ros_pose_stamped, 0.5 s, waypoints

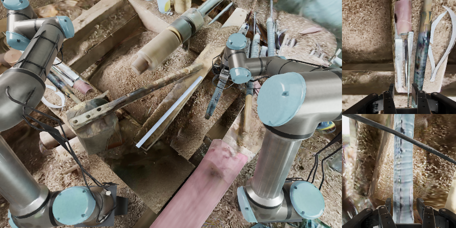R 617 -233 27, 10 -5 -99, 43 90 0, 55. L 712 653 198, 19 21 -96, -76 65 -1, 39. Camera -17 48 968, 42 1 -91, -2 -100 -2
right_pose: {position: {x: 0.6171, y: -0.2331, z: 0.0270}, orientation: {x: 0.221, y: 0.974, z: -0.011, w: 0.054}}
right_gripper: {position: 0.0548}
left_pose: {position: {x: 0.7118, y: 0.6534, z: 0.1983}, orientation: {x: -0.413, y: 0.899, z: 0.058, w: 0.133}}
left_gripper: {position: 0.0392}

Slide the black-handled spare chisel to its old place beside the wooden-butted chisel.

right_pose: {position: {x: 0.6172, y: -0.2337, z: 0.0180}, orientation: {x: 0.221, y: 0.974, z: -0.012, w: 0.051}}
right_gripper: {position: 0.0549}
left_pose: {position: {x: 0.7117, y: 0.6533, z: 0.1983}, orientation: {x: -0.413, y: 0.899, z: 0.058, w: 0.133}}
left_gripper: {position: 0.0389}
